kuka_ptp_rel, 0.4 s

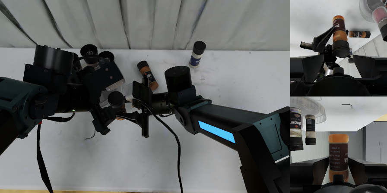R joints 23 130 71 22 -63 -34, 386 84 150, -2 96 -27, -100 -2 1, 37. L joints -12 94 68 -32 26 41, 375 91 235, 36 -53 -77, 86 51 6, 64. Camera 149 1 719, 44 2 -90, 3 -100 -1

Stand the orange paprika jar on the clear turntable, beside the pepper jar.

R: PTP_REL {A1 0.04, A2 -0.01, A3 0.05, A4 -0.02, A5 -0.04, A6 0.22}
R: GRIP(18.6)
L: PTP_REL {A1 1.14, A2 10.34, A3 17.44, A4 -21.18, A5 2.97, A6 18.39}
L: GRIP(65.1)
